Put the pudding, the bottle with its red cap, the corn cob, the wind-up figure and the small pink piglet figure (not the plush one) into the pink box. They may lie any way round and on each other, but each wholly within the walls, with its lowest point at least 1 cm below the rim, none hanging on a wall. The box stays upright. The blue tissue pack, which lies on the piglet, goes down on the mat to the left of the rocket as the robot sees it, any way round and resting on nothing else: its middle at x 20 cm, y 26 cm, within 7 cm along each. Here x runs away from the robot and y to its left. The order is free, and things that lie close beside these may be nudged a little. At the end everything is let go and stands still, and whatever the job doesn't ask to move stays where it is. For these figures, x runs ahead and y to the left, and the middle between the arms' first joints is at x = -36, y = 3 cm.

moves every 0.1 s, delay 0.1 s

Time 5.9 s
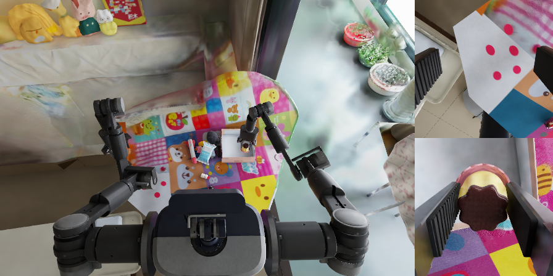C560 R542831421501600500597499474038e584753352 L383781391494600494573508568074e406757348

hold
R500506500
R500511500
R500514499
R500515499
R500515498
R500515498
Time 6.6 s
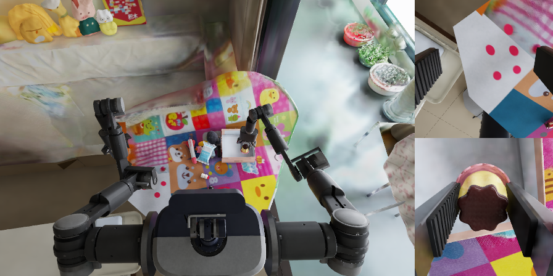C560 R543837422500600500597500474038e584754352 L383781391494600494573508568074e406757348

R500510499
R500509499
R499512500
R500514499
R500515498
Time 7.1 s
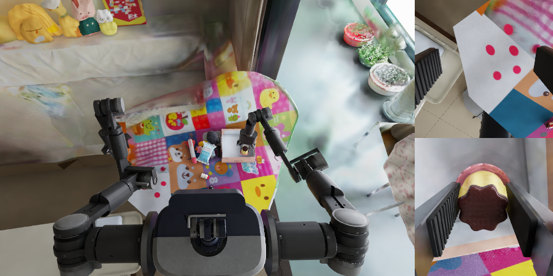C560 R543843421500600500597500474038e583755351 L383781391494600494573508568074e406757348

R500515498
R499514499
R499509499
R500507499
R500507500
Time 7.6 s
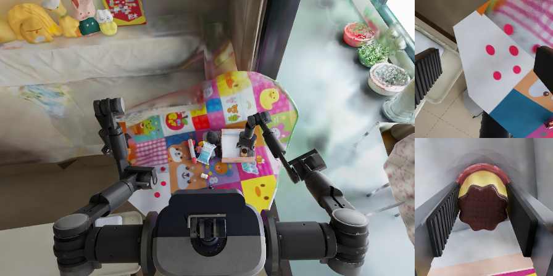C560 R543849421500600500597500474038e581755350 L383781391494600494573508568074e406757348

R500504499500500500514
R500501499500500500514
R500500499500500500513
R500500500500500500506
R500494500
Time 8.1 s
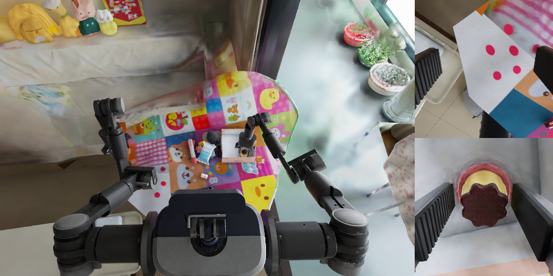C560 R542850421500600500597500474049e581756350 L383781391494600494573508568074e406757348

R500488500
R500485501
R500486501
R500486501
R500485501
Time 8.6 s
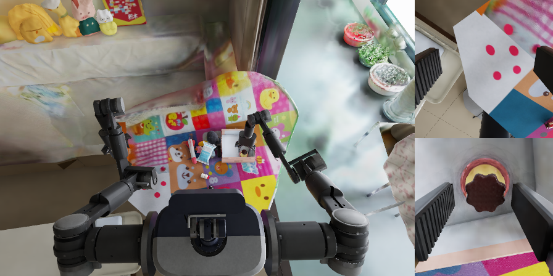C560 R542845420500600499597500474050e582756350 L383781391494600494573508568074e406757348

R501485501
R501486501
R500486501
R500485501
R500485501
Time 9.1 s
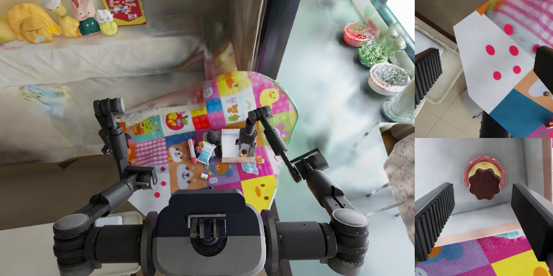C560 R542838420500600499597500474050e583755351 L383781391494600494573508568074e406757348

R500486501
R500486501
R500485501
R501487501
R501493501
